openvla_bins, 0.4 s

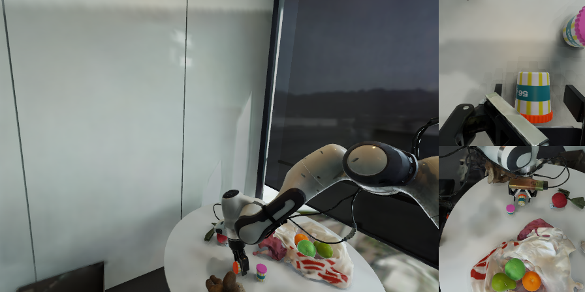R 91 519 752, 14 97 21, 30 16 -94, 72. Camera 639, 7 -99 -14

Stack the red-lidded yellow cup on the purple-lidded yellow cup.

127 129 127 144 137 77 207
